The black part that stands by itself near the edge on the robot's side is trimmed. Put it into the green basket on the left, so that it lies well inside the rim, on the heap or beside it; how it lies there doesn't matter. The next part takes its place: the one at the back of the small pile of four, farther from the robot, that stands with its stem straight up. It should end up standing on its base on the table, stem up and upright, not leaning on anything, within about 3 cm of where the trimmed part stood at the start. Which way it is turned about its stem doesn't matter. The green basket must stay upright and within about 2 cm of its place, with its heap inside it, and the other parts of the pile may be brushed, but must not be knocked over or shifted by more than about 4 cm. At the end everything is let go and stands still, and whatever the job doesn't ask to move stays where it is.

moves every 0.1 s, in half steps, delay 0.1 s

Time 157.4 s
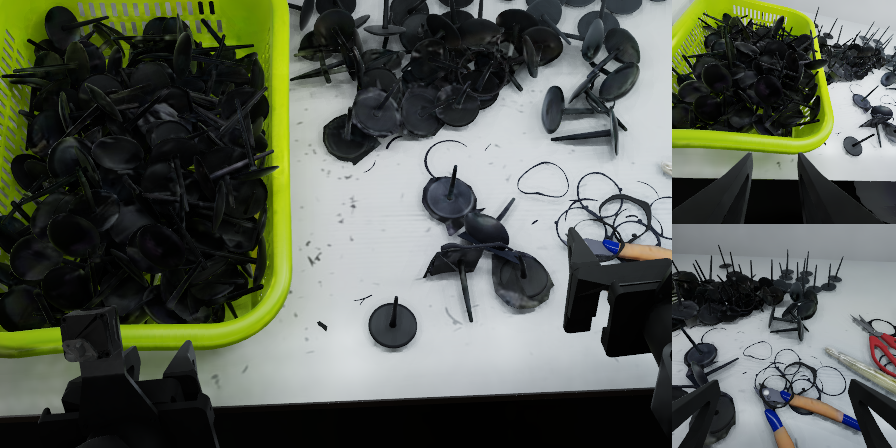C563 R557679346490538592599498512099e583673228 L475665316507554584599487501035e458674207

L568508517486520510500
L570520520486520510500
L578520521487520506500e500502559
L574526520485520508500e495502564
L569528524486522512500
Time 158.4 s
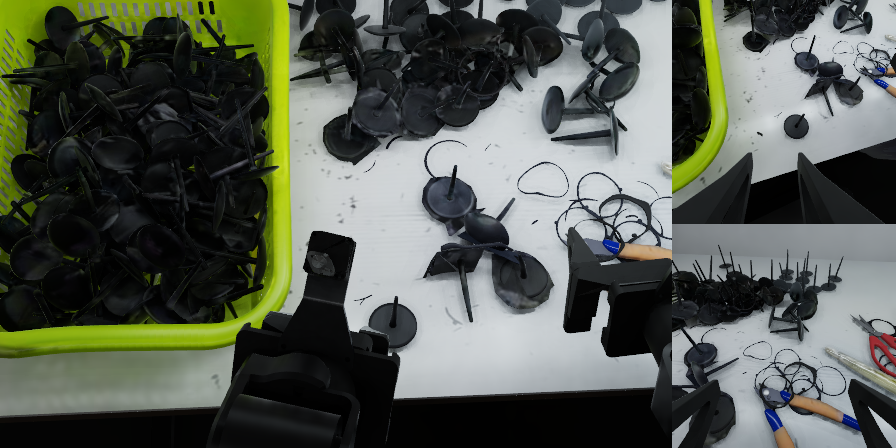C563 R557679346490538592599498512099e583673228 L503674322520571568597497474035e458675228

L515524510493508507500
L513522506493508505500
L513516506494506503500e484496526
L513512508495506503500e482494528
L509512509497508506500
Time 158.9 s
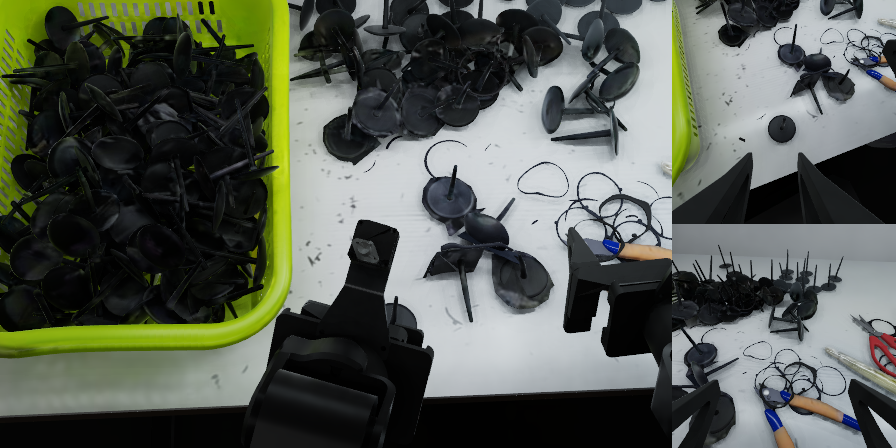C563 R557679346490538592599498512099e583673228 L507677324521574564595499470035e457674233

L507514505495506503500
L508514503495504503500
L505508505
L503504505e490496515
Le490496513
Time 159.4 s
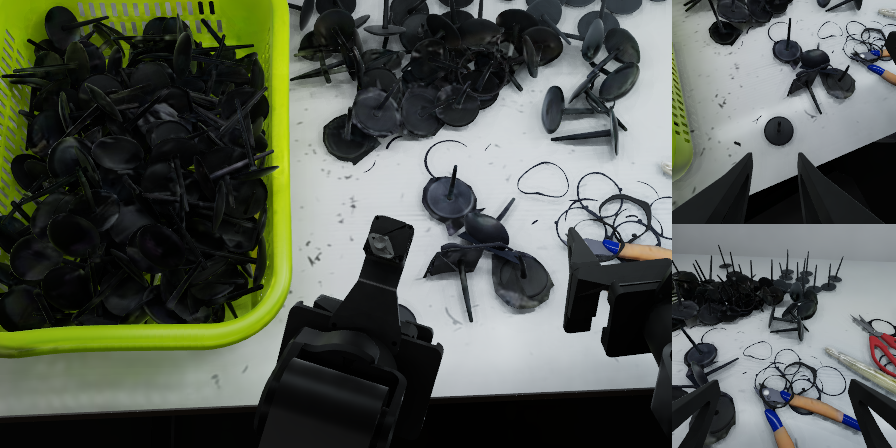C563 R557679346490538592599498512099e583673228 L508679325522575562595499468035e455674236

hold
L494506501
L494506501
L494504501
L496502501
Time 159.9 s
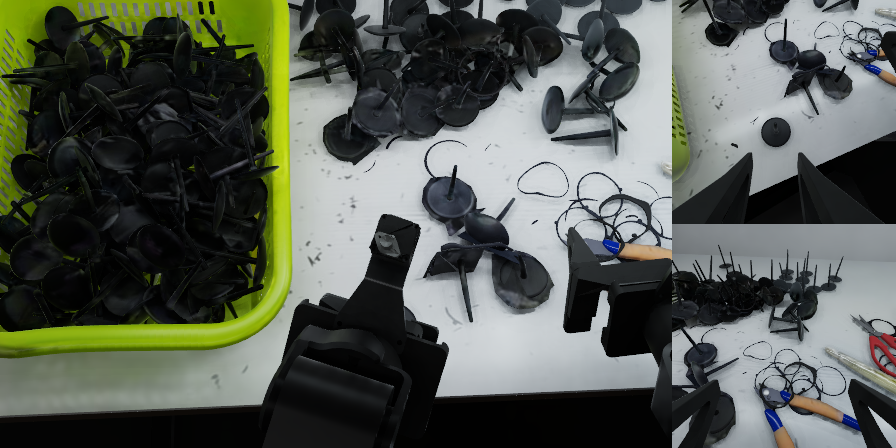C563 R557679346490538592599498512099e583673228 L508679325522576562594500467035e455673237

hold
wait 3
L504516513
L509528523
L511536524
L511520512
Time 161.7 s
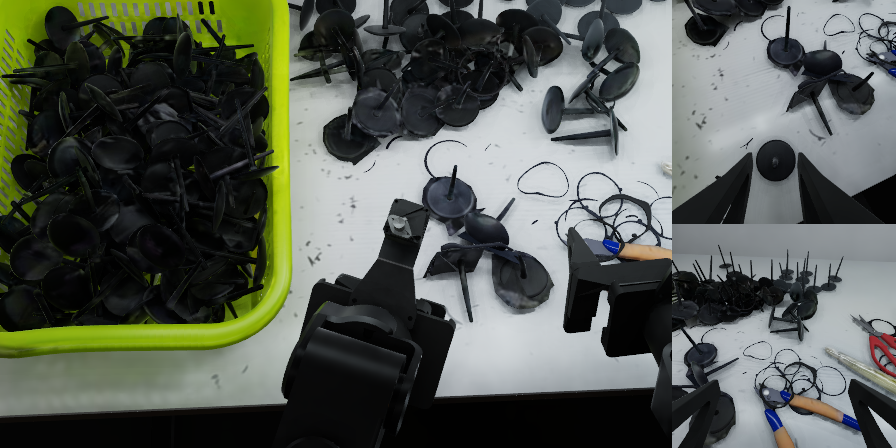C563 R557679346490538592599498512099e583673228 L511689333522576561594500467035e453671244

L503502496
hold
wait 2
R500500500500500500460 L500500498500500500465
R500500500500500500460 L500500498500500500465
R500500500500500500460 L500500498500500500479
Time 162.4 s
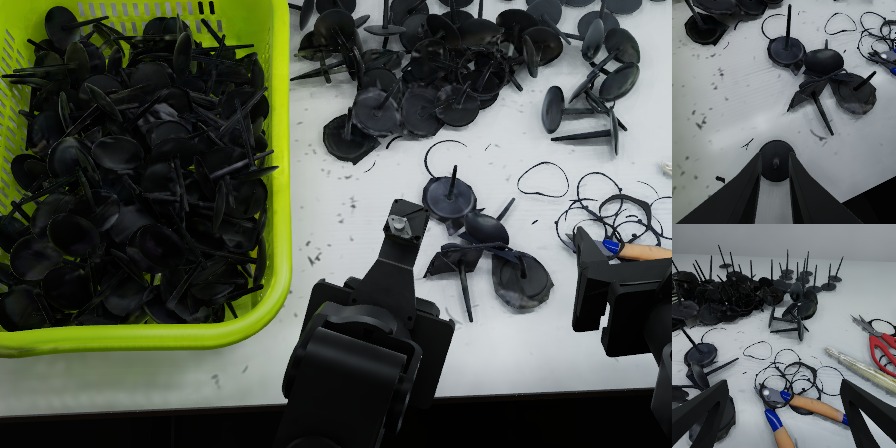C563 R557679346490538592599498512065e583673228 L511689333522576561594500467002e453671245

R500500500500500500470
R500500500500500500486
hold
hold
hold
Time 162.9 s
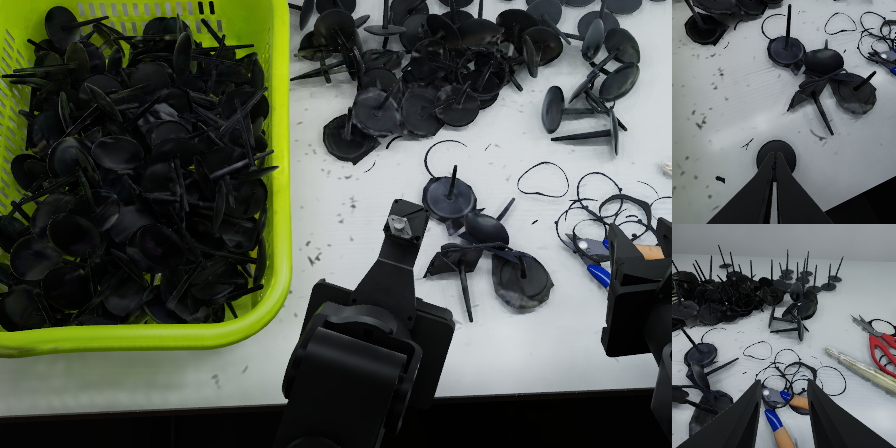C563 R557679346490538592599498512035e583673228 L511689333522576561594500467002e453671245

hold
L500474500502498500498
L500448500504494499498
L503422505510492497498
L509408505513494496498
L515400508513494496498
L519418511513496494498e510490534
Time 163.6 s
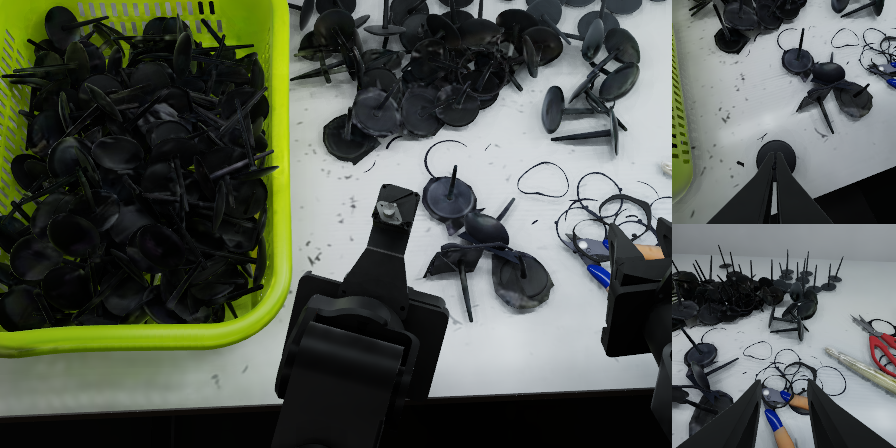C563 R557679346490538592599498512035e583673228 L508678332515575564597503474002e453671246

L511422512511498493498e501488536
L495424507508498497498
L480410513513492496498
L486430512512494498498
R490498503494498499500 L470444516510494497498
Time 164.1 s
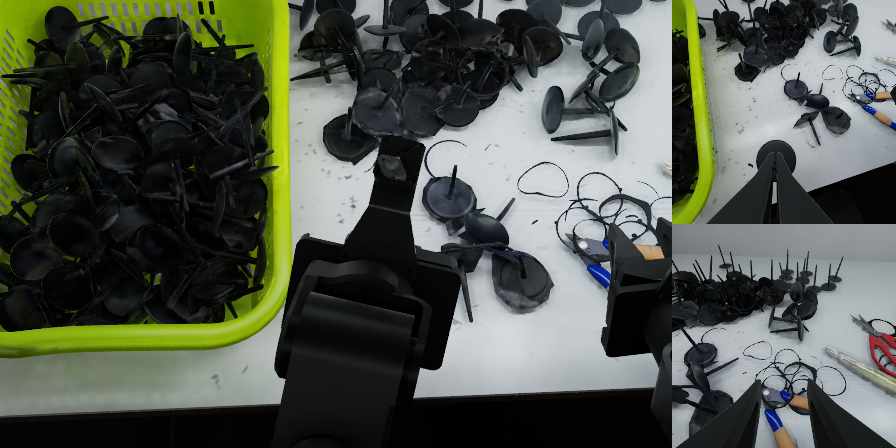C563 R557679346490538592599498512035e583673228 L507662333515571569597502477002e452669252

R481496506490496499500 L451452516508492497498
R474486511492494497500 L432444523512490498498e455486520
R478480511498494498500 L451458518510494497498e463486517
R472480512492492497500 L449472517508494499498
R462486513484490496500 L441484516506492497498
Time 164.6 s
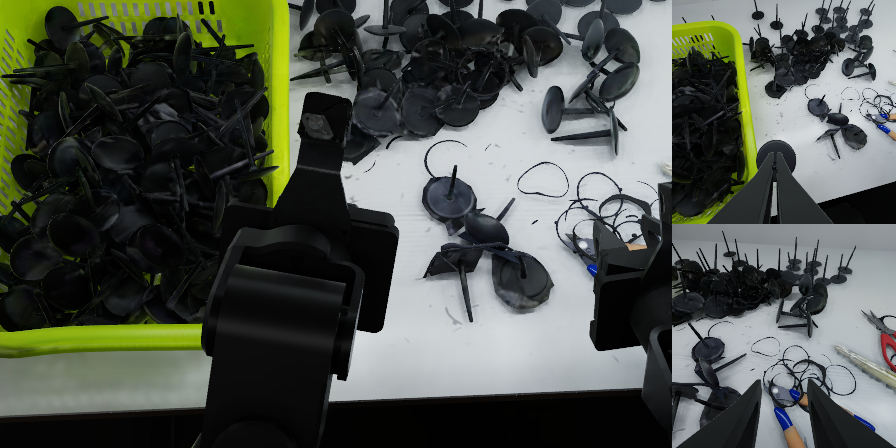C563 R554681346488549586599498515035e582673232 L497655336512567573598501482002e446667254

R451474522486488496500 L420484521510490499498
R465476517492492497500 L442486514508492499498
R464482513490494497500 L444488513506492499498
R456490512482492496500 L442490514508494497498
R443482520484488498500 L419492519508490499498
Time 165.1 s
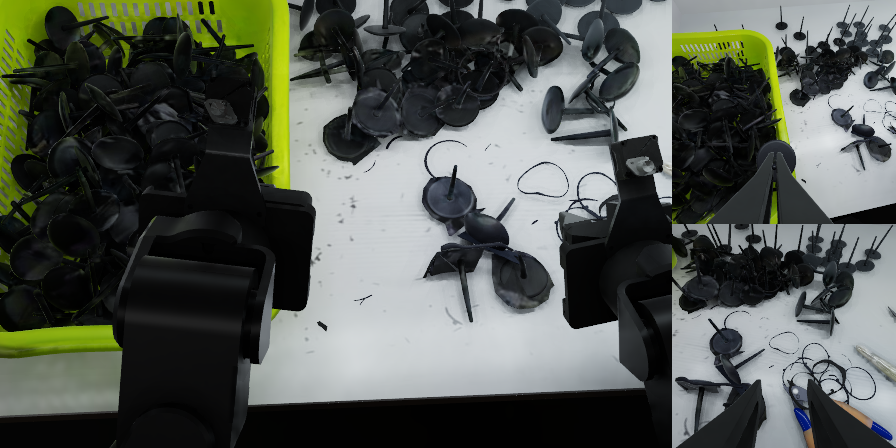C563 R545678349484562577597497523035e580673242 L481653340508562578599501489002e437665252

R459484519490492499500 L440496512504492499498
R464500513486492498500 L446498511504494499498
R456508510480490497500 L442504514506494499498
R447504515480490497500 L419506515506490501498
R455494516488492500500 L440514508502492500498
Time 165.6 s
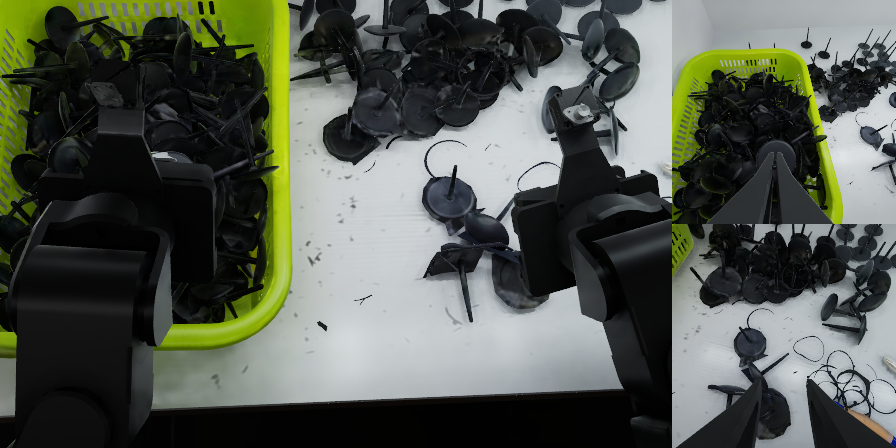C563 R537676352482573566595496530035e576672252 L466651344504556583600500494002e429664248

R462500511490492501500 L455526506500494500498
R469508506488494500500 L467530506500496498498
R467504508488494500500 L463532503498494500498
R467500508490494501500 L467530502498494500498
R473500506494494501500 L476524501
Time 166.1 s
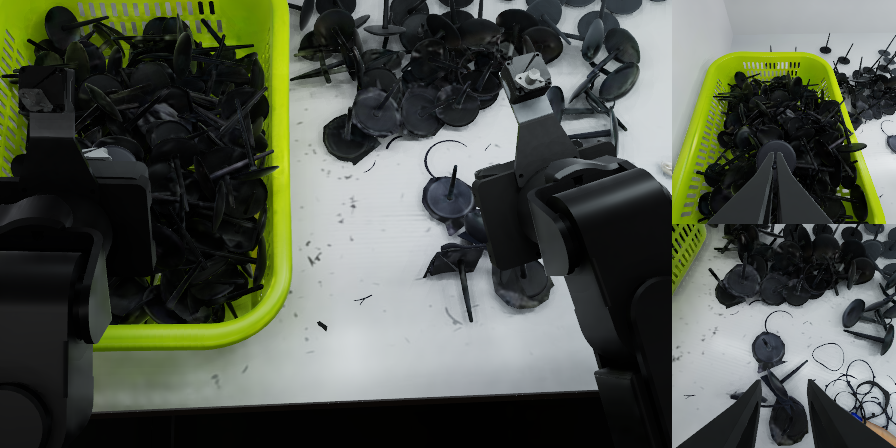C563 R531676354480578559594498534035e573671260 L458654346501554584600501498002e424663245

R477502505494494501500e501492520 L480522499498496498498
R479504503494496501500e503492521 L480520499
R485500506496496499500 L484520500
R493502505494498497500 L482520500498496500498
R493504505494498497500 L482518500
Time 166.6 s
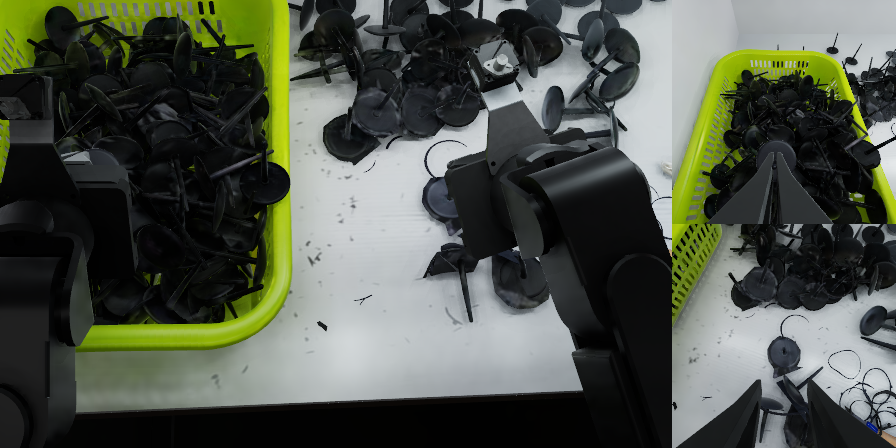C563 R527677354478581555593500537035e572670263 L454657347500553585600500500002e423663243

R495502505 L486518498
R495502503 L490512499
L494510497
Re507496507 L496510497
Re509496507 L496510497
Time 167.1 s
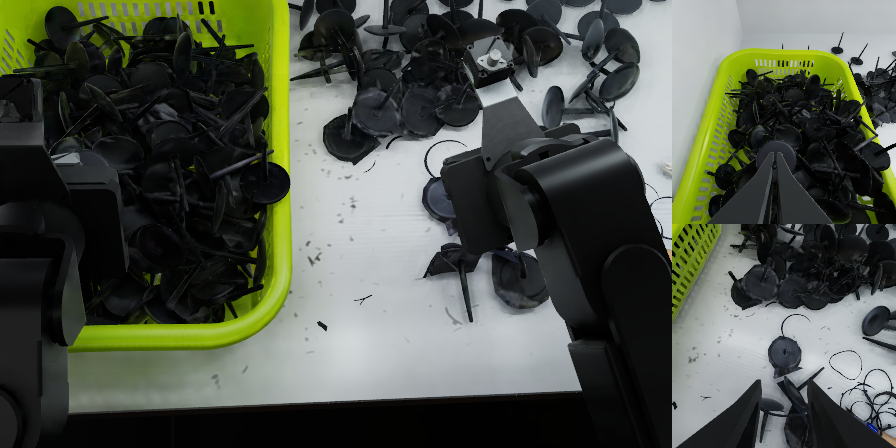C563 R526677355479581554593500537035e572669265 L453658347499553585600500501002e423663242

L496510497
R508500503 L498508498
R506500503 L500504498
hold
hold
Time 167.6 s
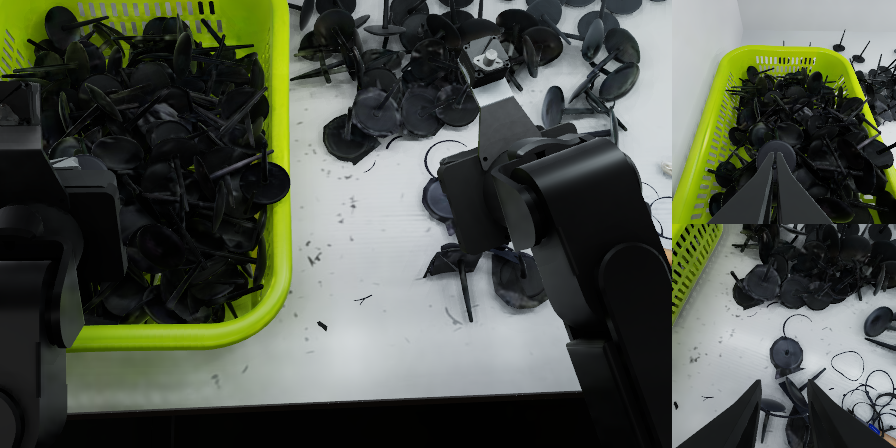C563 R526677355478582554592499538035e572669265 L452659347499554584600500501002e423663242

hold
hold
hold
R495514509 L502500500502500500540
R491528519 L500500500502500500540
R491540523 L501484480506500499540
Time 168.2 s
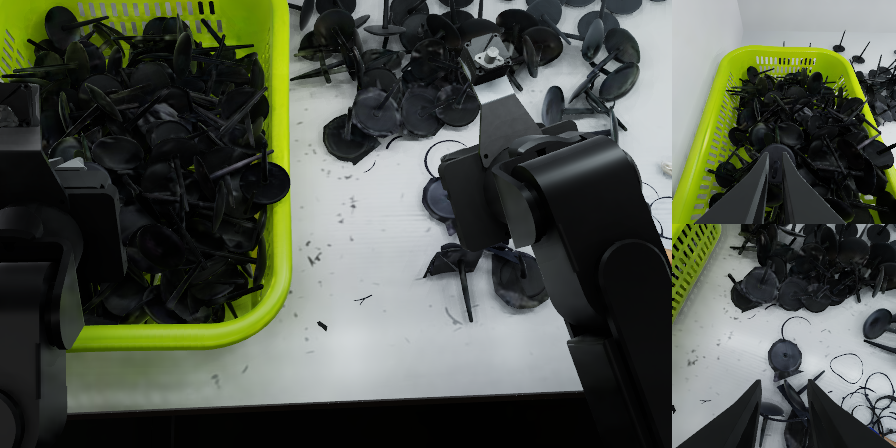C563 R526679357478581554593500538035e572669266 L452659347499554584600500501031e423663241

R489542521 L501468462510500499524
R488528511 L503468466510502501511
R489518505 L498464471512500504500
R489512505 L494462473514498502500
R489512507 L498466467512500502500
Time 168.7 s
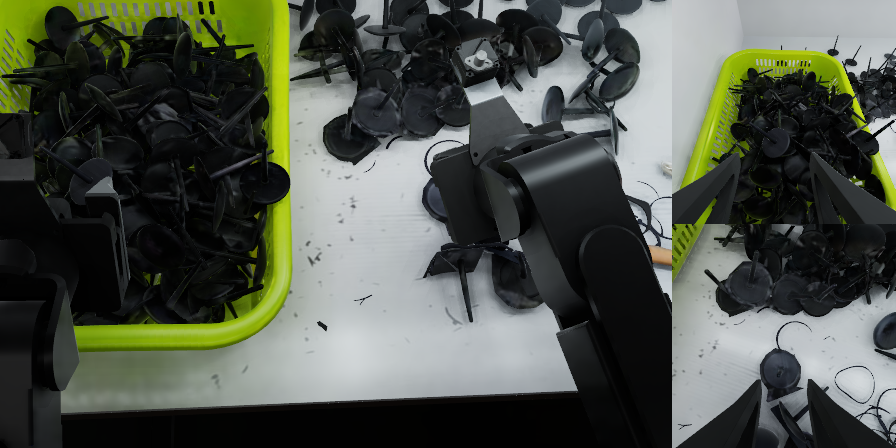C563 R525685361479582554593499537035e572668268 L453654340500549587600499501054e422664236

R489510505 L498472473510500501500
R488506502e501496508 L496470481510500503500
R488504502e501496508 L496474483508500503500
R490504503 L496478485508500503500
R501506504 L494480485508498501500
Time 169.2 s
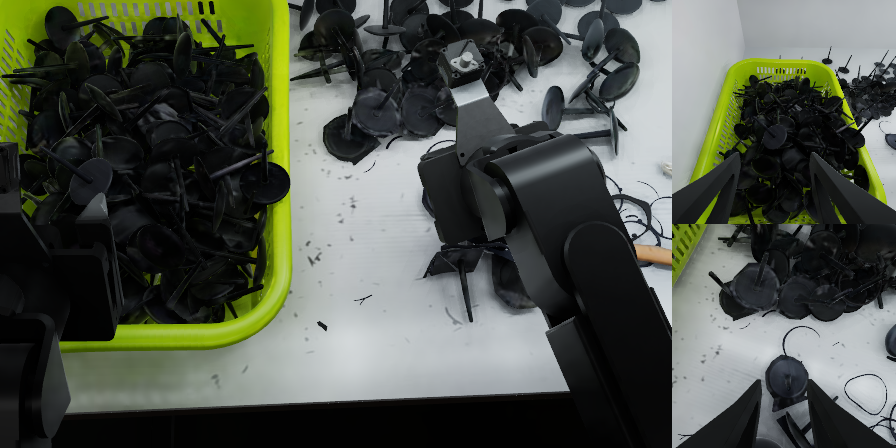C563 R523687361478582553592500538035e572667269 L453651335501545589600499500054e421664231

R502506502 L494482485506498501500
R500506502 L496480485506500503500
R500504502 L495482491506500503500
L495486495
L496492497
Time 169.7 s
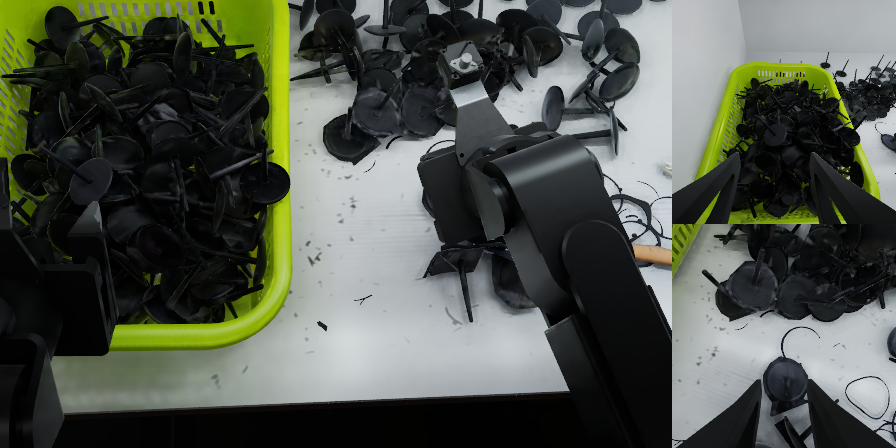C563 R523688362478582553592500538035e572667270 L453649333501543590600499500054e421664229

L498492498
L498492498
L496492497
L498494500
L498496500
hold
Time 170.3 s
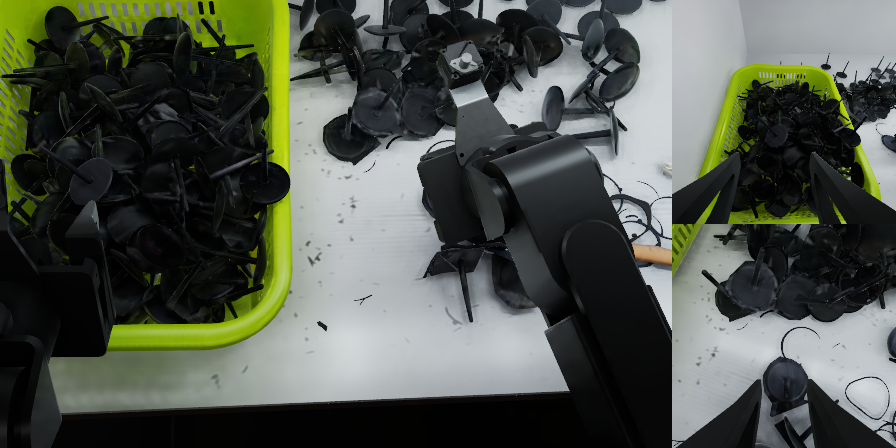C563 R523688362478582553592500538035e572667270 L453648332500542591600499500054e421664229

hold
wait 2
R500500502500500500465
R498500500500500500465
R498500500500500500478
hold
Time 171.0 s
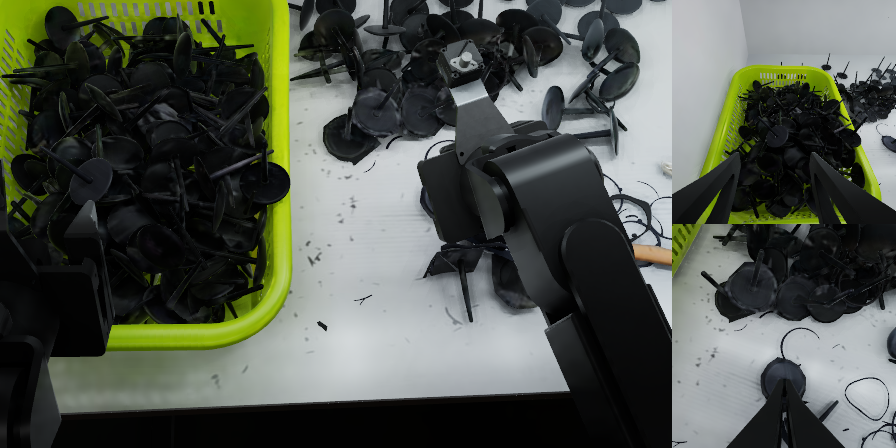C563 R523688362478582553593500538002e572667271 L453648332500542591600500500054e421664229

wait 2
R495486507
R490472515
R488442516502496500498
R485424508502490502498
R472420470503486505498
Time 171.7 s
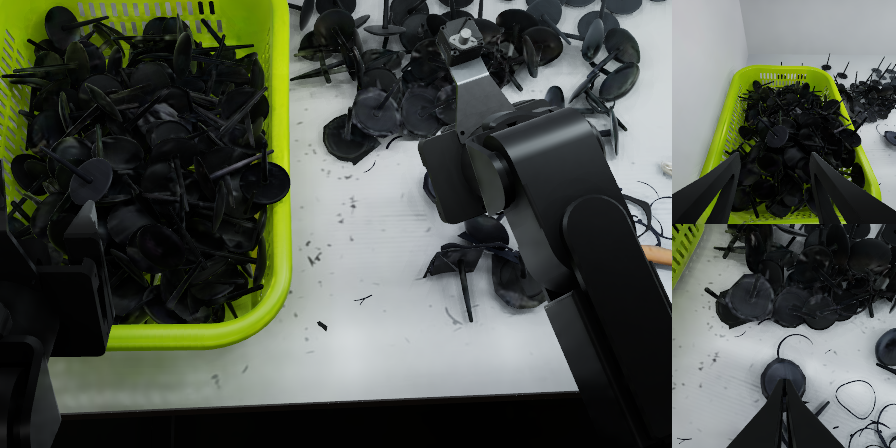C563 R522681363478584550591500540002e572666272 L453648332500542591600500500054e421664229

R466420441506484503498
R462450424508484503498
R461488418503486505498
R465510415499488504498e513520451
R473504444502492502498e514510474
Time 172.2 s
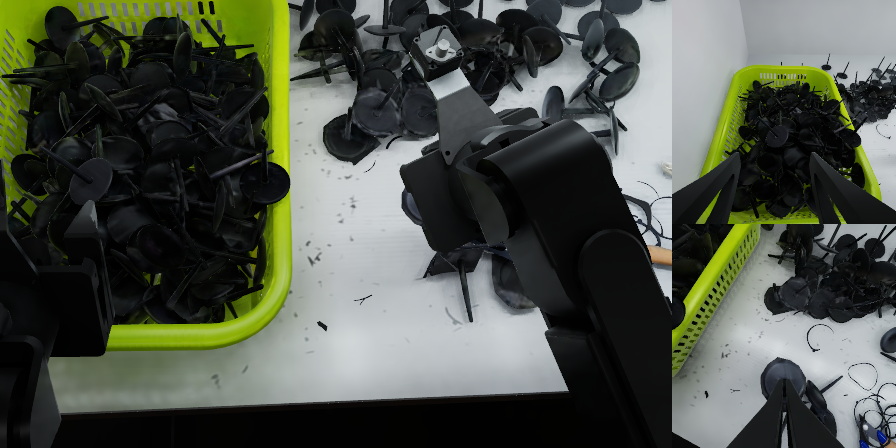C563 R516673349473583549587500549002e572668268 L453648332500542591600500500054e421664229

R475504448504490503498
R485518444502490500498
R487528432500490500498
R489524448498492498498
R497522475500494498498
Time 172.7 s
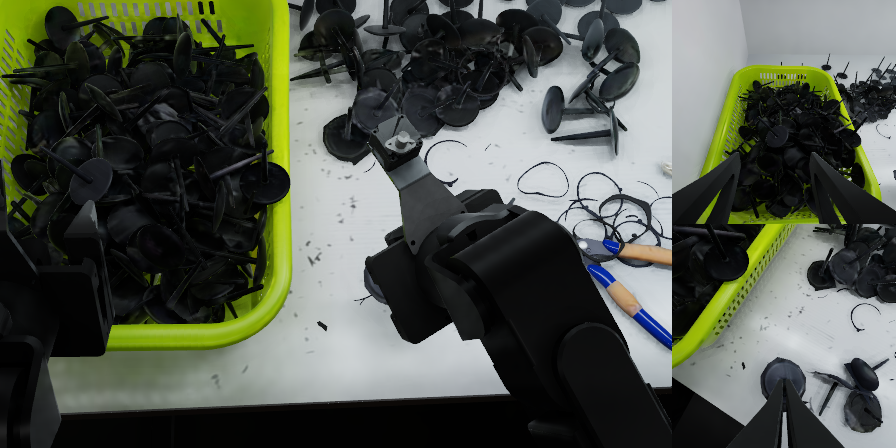C563 R510678335467582546583502556002e574670260 L453648332500542591600500500054e421664229

R501526490504494499498
R506536489e529498492
R506544485496496497498e527498492
R506540487495494495498
R504528488
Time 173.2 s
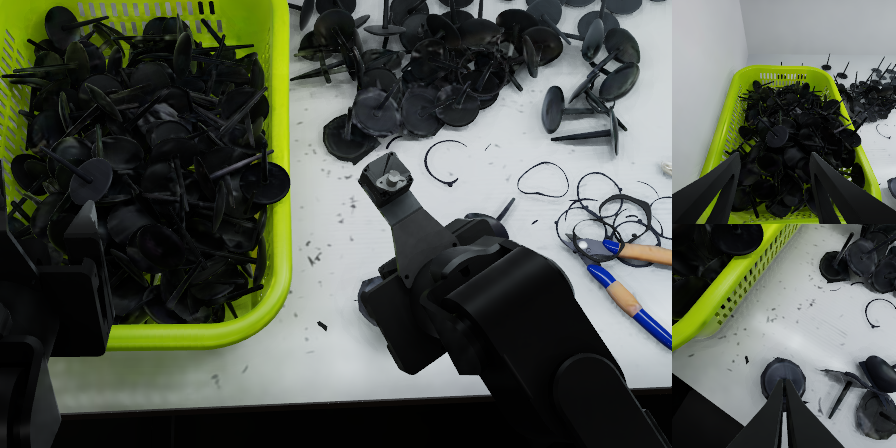C563 R510682335466581548581499559002e577671258 L453648332500542591600500500054e421664229

R501524490
R502526488498498500498
R504528488
R506528489496496497498
R505520491
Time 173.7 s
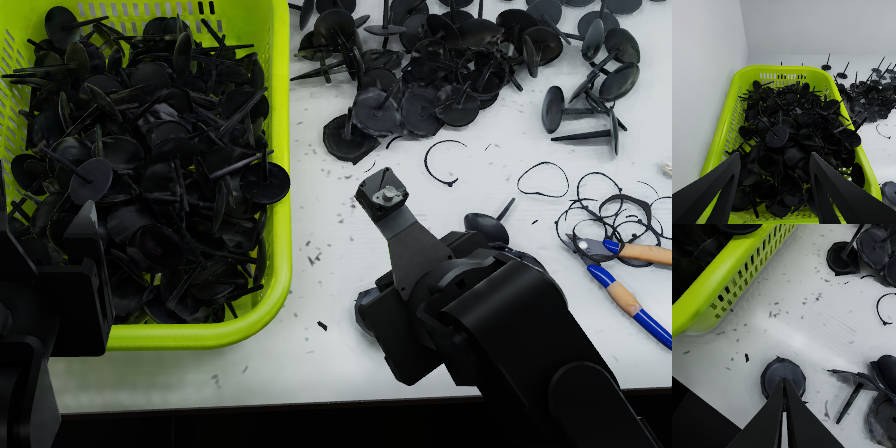C563 R509686334465581547580499560002e578671257 L453648332500542591600500500054e421664229

R505514493
R503508492
R503508492
R503508494
R505508495
R503508494
R503506496
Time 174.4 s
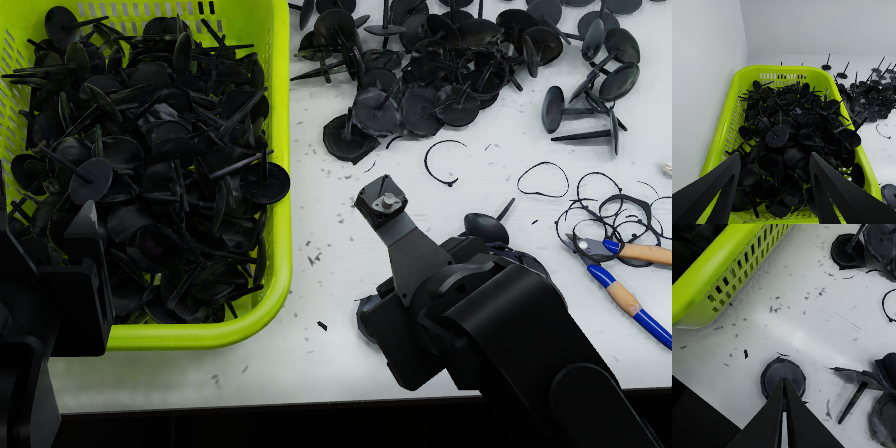C563 R509687333465582546579499561002e578671257 L453648332500542591600500500054e421664229

R500504498
hold
hold
R500500500500500500538
R500500500500500500538
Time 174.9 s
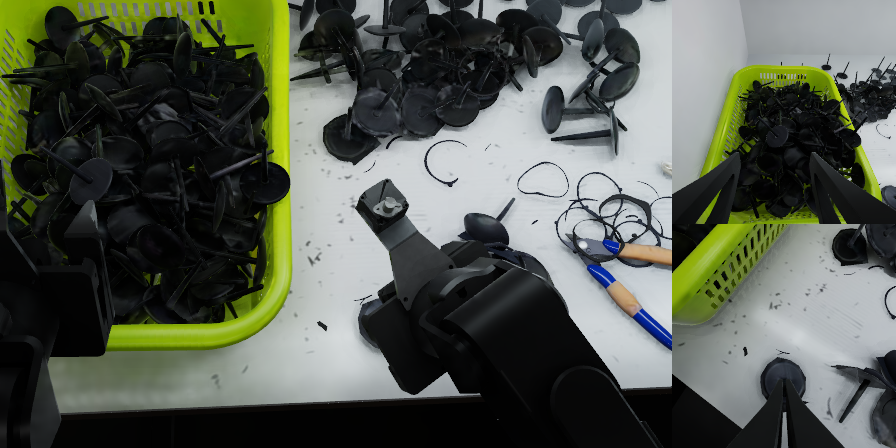C563 R509687333465582546579499561010e579671256 L453648332500542591600500500054e421664229

R500500500500500500529
R500500500500500500509
hold
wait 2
R508480489504500503500
R515462480505500505500
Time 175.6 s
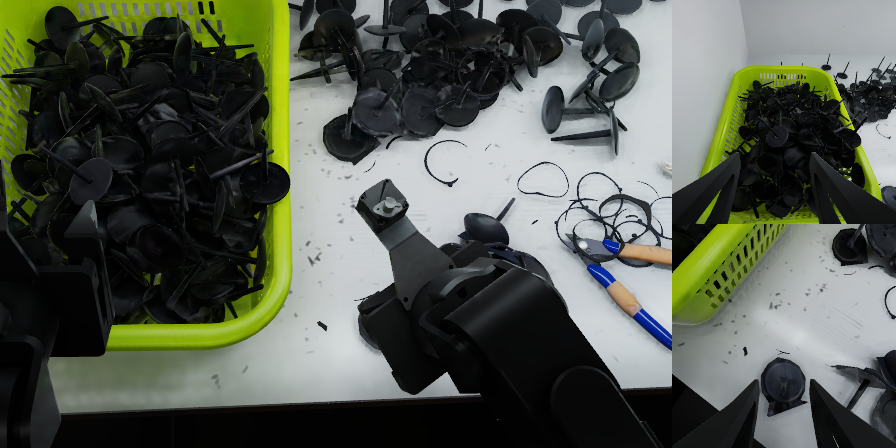C563 R510688333465582546579500561038e580671255 L453648332500542591600500500054e421664229

R527430465511500510500
R533406462516500512500
R538394459518502513500
R538394457518502513500
R520426474515500510500
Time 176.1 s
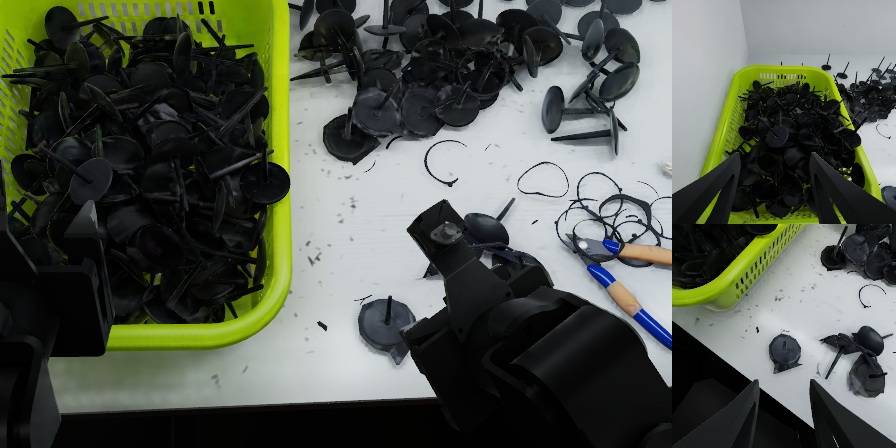C563 R517671322459575552579500562038e586671249 L453648332500542591600500500054e421664229

R509462491510502503500e516496500
R502488502e505496509
R500492502
R499490504
R499490504
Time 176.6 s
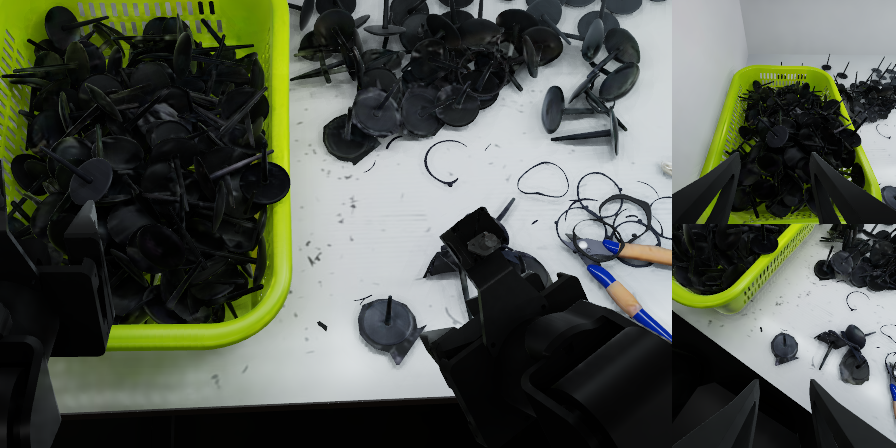C563 R519668321459573554579500561038e589670247 L453648332500542591600500500054e421664229

R499490504
R500490502
R500492502
R500494502
hold
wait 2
